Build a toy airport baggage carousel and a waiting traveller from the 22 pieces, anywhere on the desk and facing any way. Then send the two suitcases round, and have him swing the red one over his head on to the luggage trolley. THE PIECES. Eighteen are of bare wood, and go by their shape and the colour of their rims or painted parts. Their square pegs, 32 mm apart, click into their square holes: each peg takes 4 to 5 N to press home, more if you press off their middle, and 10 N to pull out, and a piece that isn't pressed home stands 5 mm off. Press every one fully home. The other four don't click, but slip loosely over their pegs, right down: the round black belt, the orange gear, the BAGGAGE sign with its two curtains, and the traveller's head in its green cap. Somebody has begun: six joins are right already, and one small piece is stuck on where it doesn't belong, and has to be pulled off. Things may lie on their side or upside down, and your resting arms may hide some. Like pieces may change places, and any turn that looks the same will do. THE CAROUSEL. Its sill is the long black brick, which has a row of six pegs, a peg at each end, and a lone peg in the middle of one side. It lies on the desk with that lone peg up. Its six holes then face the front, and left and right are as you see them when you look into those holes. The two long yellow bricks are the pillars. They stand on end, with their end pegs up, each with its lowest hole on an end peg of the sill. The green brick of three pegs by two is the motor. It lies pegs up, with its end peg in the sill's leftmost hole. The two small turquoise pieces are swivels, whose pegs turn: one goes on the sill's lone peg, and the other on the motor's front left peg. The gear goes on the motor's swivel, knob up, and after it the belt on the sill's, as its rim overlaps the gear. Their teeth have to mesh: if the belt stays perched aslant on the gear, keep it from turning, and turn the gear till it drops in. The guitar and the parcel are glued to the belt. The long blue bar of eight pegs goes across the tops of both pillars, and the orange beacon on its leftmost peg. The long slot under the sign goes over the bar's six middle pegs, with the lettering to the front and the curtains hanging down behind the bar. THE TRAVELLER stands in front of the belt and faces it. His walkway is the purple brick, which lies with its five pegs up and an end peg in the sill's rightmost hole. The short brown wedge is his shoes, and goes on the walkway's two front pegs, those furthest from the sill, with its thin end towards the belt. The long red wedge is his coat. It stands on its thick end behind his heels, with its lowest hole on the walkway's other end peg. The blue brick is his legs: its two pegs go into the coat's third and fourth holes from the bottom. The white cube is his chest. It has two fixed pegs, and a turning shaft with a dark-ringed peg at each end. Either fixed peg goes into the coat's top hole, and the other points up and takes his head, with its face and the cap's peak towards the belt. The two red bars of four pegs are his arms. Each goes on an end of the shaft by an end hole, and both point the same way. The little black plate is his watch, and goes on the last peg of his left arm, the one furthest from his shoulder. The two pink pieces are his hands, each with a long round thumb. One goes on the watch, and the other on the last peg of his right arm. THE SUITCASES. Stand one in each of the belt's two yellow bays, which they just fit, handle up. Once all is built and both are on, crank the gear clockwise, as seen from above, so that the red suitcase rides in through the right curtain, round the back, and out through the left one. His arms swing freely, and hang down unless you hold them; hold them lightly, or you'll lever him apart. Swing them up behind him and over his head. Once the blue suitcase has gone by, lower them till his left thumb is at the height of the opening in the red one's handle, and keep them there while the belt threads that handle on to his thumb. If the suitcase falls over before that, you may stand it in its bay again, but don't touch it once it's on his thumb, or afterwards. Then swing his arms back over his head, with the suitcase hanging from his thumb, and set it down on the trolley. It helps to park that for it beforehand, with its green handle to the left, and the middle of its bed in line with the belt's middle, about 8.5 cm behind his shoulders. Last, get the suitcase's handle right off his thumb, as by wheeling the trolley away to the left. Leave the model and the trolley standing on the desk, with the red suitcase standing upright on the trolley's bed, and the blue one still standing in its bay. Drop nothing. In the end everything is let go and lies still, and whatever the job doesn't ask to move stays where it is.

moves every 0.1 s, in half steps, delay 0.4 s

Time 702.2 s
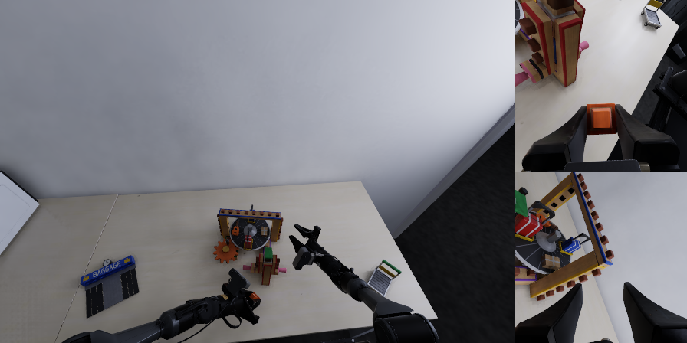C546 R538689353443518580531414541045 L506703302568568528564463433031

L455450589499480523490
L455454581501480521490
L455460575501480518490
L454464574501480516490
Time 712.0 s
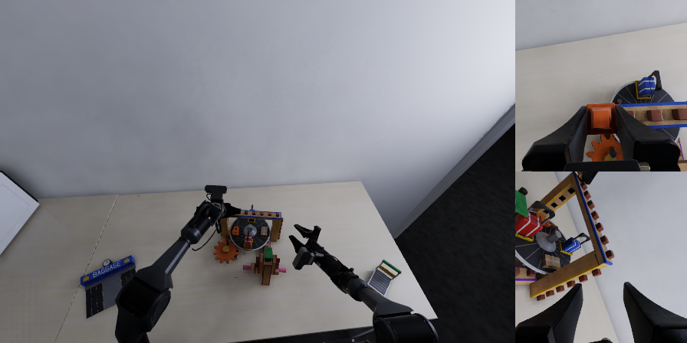C546 R538689353443518580532414541045 L468687376505580560600498494031

L500508497
L499508499
L499506499
L500506497
L499506499
L499506499
L499508499
L499508499
L500506497
L499506499
L499506499
L499506499
L499506499
L500506497
L499506499
L499506499
L499506499
L500506497
L501506499
L497526494490500504490
L496542490484500507490
L496542490484498507490
L495550486481498507490
L495556483479498506490
L493560481479498506490
L493556481479498506490
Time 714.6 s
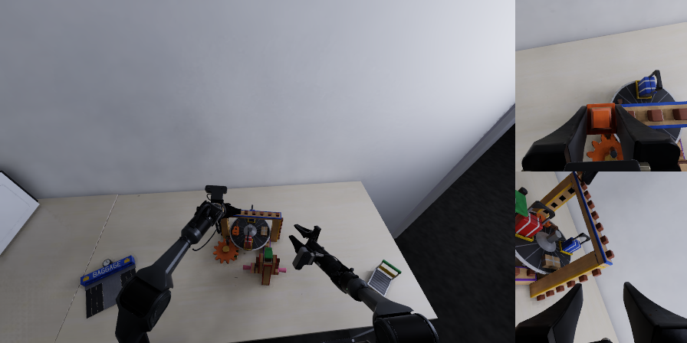C546 R538689353443518580532414541045 L468687376504580560600499494031

L492562480479498506490
L491568479477498508490
L491572476474498508490
L491576473473496509490
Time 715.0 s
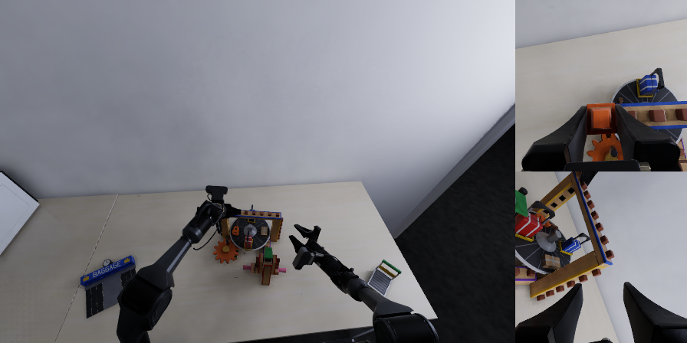C546 R538689353443518580532414541045 L468688376503581559600500494031

L490582471471496510490
L490582471471496510490
L488582473471496510490
L488582473473496509490
L490582471473496509490
L488582473473496509490
L488582473471496510490
L488582473471496510490
L490580471473496509490
L490582471473496509490
L491552481481498507490
L493524493490500504490
L497500500499500501490
L501476507506502497490
L503480506
L500484503
L500486503503502500514
L501486504503500500505
L503486503
L503484503
L501484504
L501484504
L501484504
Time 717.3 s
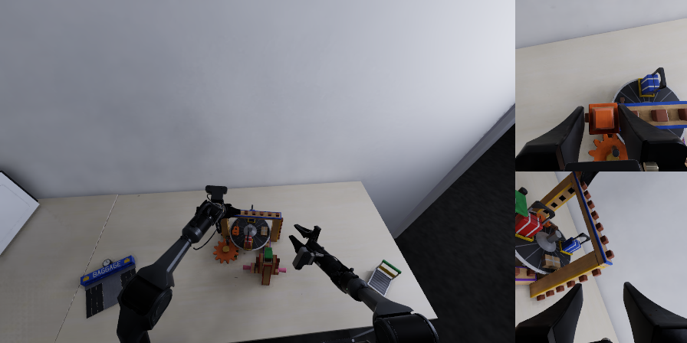C546 R538689353443518580532414541045 L468688376503581559600501494036

L506474495
L508464485503502497500
L497448473501500499500
L488434464
L460448469499494499509
L436468478496492501509
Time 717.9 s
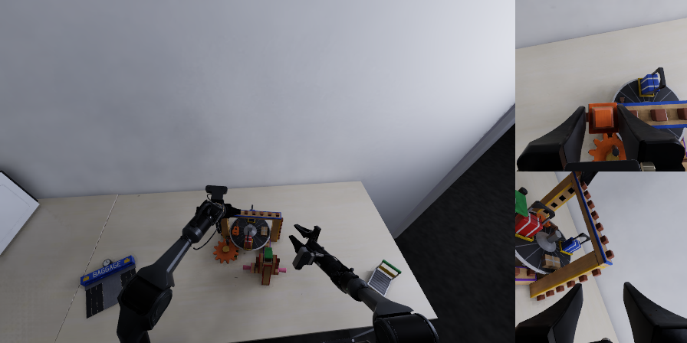C546 R538689353443518580532414541045 L468687375503581558600501494036

L423486488493490501505
L414504488490488504500
L416510483489488502500
L418510483489488502500
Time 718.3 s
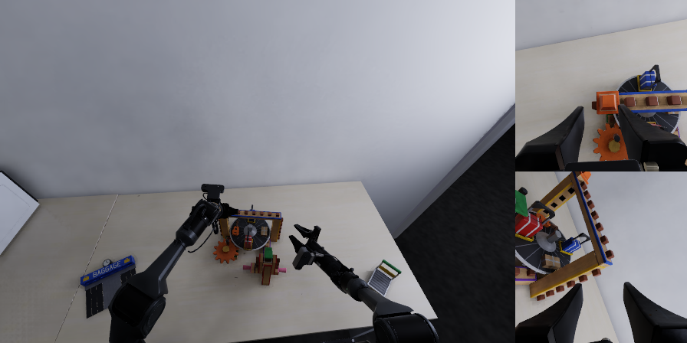C546 R538689353443518580532414541045 L463679371500581559600502496044

L419510481489488500500
L419510478489490500500
L420512476489490500500
L420514474489490500500
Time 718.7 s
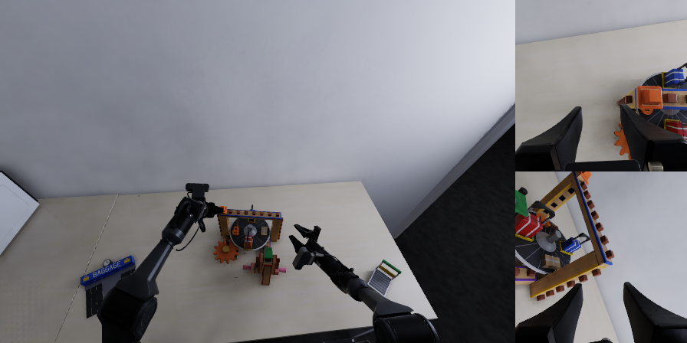C546 R538689353443518580532414541045 L448680369493584554600506504044

L423514471489488500500
L424514469489488500500
L424516469487488498500
L423518471489488497500
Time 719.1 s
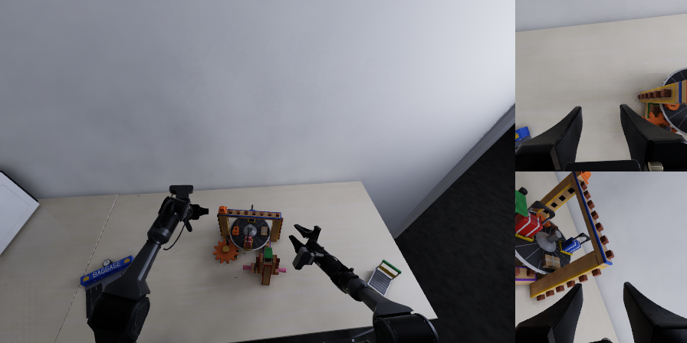C546 R538689353443518580532414541045 L433682366488587548599508510044

L426520471489490497500
L427522472487490495500
L427524472487488495500
L427526472487488495500
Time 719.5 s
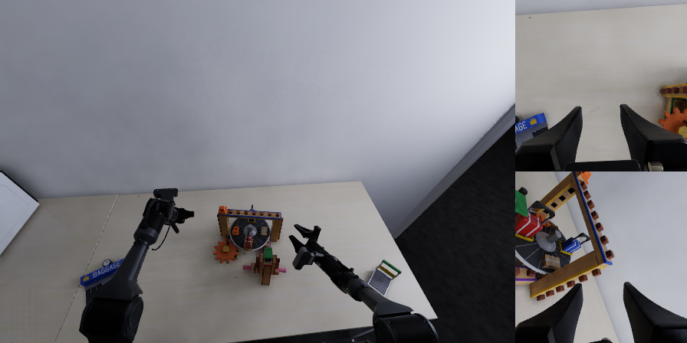C546 R538689353443518580532414541045 L419685362484590541598510517044

L427534475486488494500
L426538477486488494500
L428540480486490491500
L430540481488490490500
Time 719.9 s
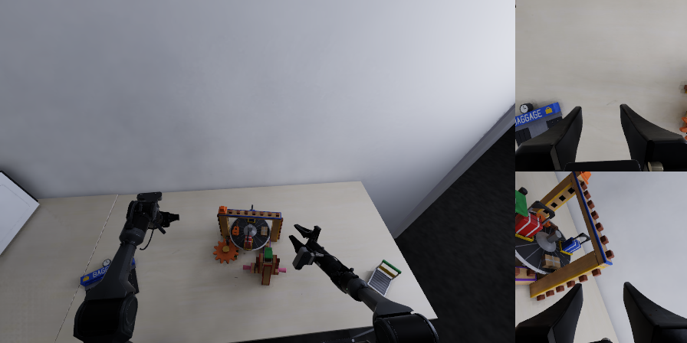C546 R538689353443518580532414541045 L406688357482592534597511523044

L428542482488490490500
L430538487490490490500
L430538489492490491500
L430538489495490491500
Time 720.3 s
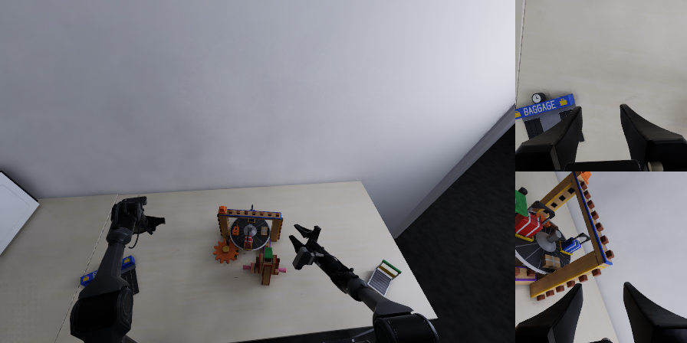C546 R538689353443518580532414541045 L393694353482595525595510529044

L432538490495490491500
L431540488495490491500
L431540488496490490500
L432540487496490490500
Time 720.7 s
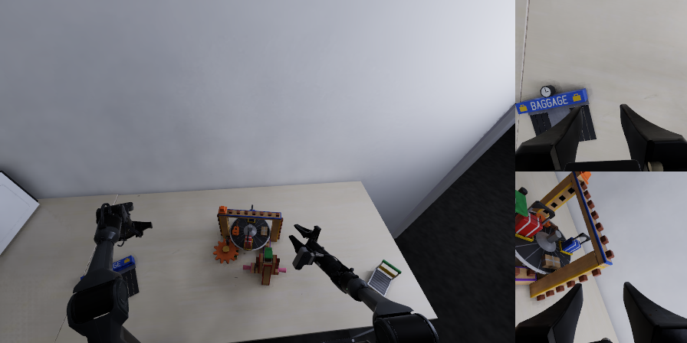C546 R538689353443518580532414541045 L380701350484597518593509534044

L433542484496490490500
L434544482498490489500
L437544480498490489500
L440544477498490489500
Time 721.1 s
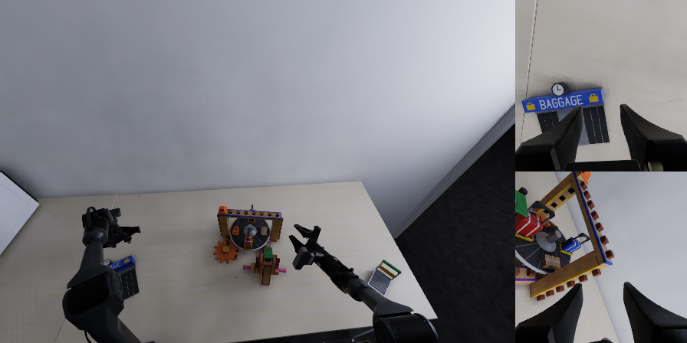C546 R538689353443518580532414541045 L368708346487598512591507540044

L445542477499492490500
L454536480500492492500
L471522489502496493500
L477520497503496494500
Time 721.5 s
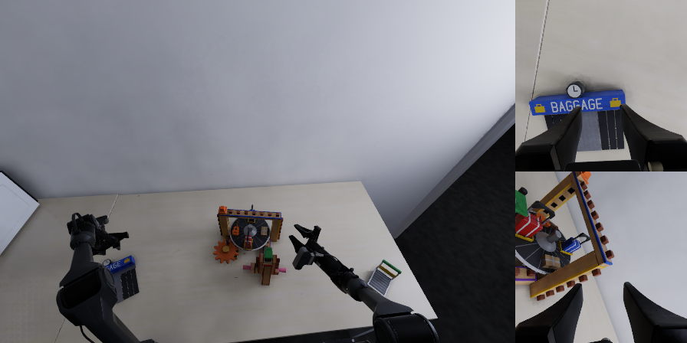C546 R538689353443518580532414541045 L357716342491599508589504545044

L480520499504496496500
L483522500504496496500
L484520501
L484514501
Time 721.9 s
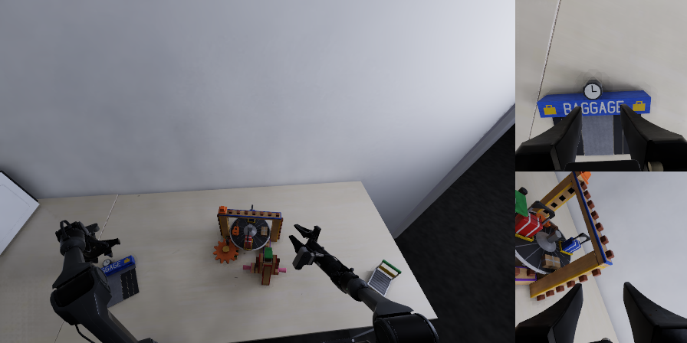C546 R538689353443518580532414541045 L350721338494600506588502548044

L490514504
L496516507
L498520507
L501522507
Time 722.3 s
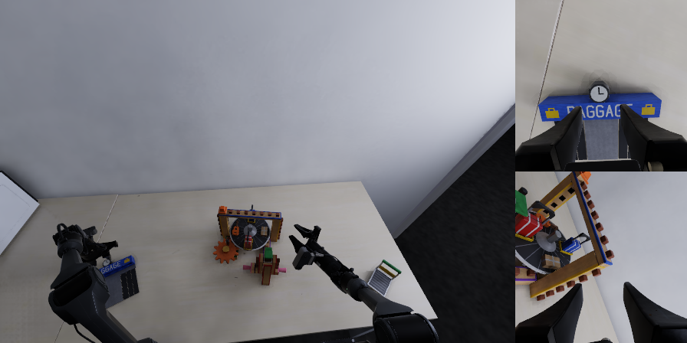C546 R538689353443518580532414541045 L348724336495600506587501549044

L503520506502498496500
L503514506
L503508506
L503502506
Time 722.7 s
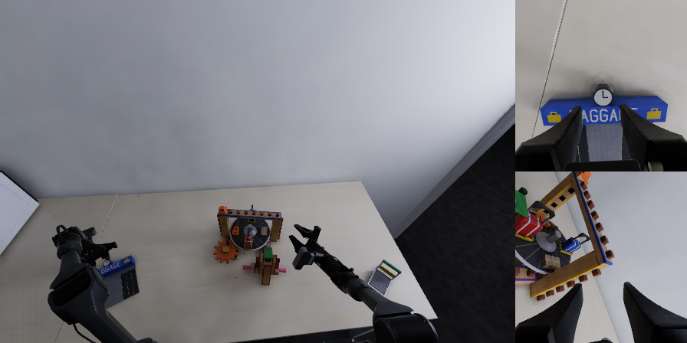C546 R538689353443518580532414541045 L347726337495600506587502549044

L503500506
L500500506
L500500506
L500500506
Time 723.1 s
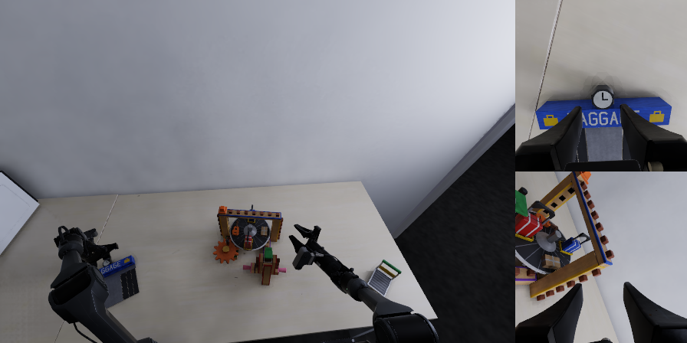C546 R538689353443518580532414541045 L347728336496600506587501549044

L500500506
L500500506
L500498506
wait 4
L499520501
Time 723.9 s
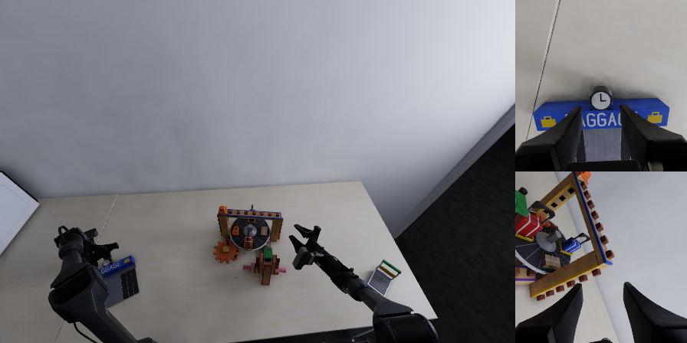C546 R538689353443518580532414541045 L348728337496600506587500549044

L497542503
L498554504503500500500
L500556503
L501544501
L500530500
L501518499
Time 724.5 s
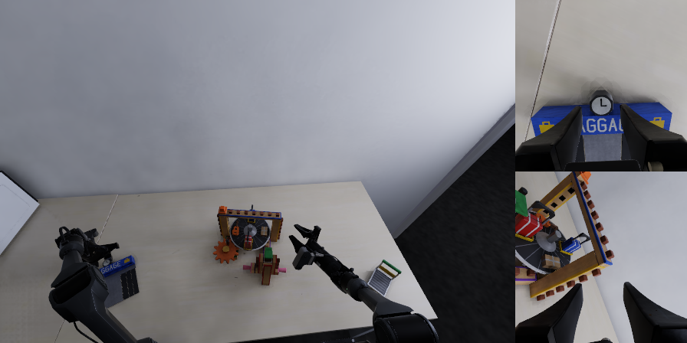C546 R538689353443518580532414541045 L347732338496600507587500550044

L503512497
L504508496
L504506496
L504506496
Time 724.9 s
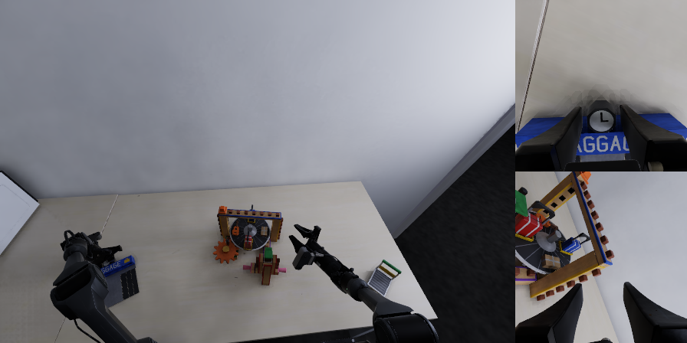C546 R538689353443518580532414541045 L347737338496600508587499550044

L504506496
L504506496500500500473
L504506496500500500473
L503506497500500500485
L503504497500500500488
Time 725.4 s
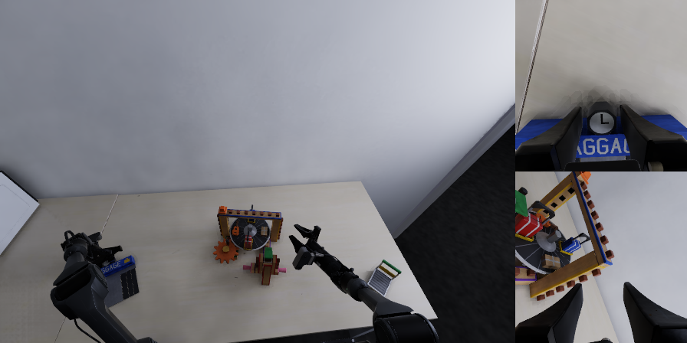C546 R538689353443518580532414541045 L347738338496600508587499550044

L503504497500500500488
L503504497500500500488
L504488496
L504472496
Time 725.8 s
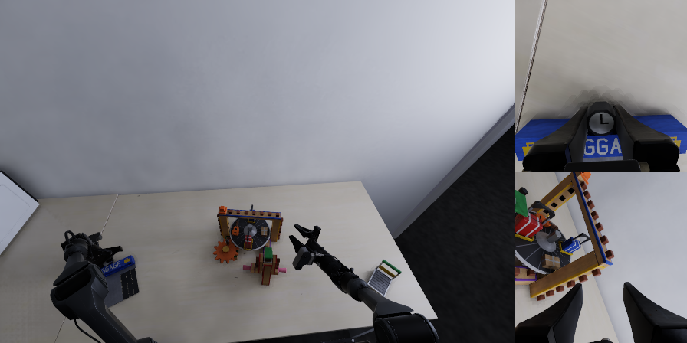C546 R538689353443518580532414541045 L347738338496600508587499550030

L514456517504504502490
L520440539508510503490
L528438562517514506490
L537442580521518508490
L540450586522520509490
L540452589524520511490
L541450588525518512490
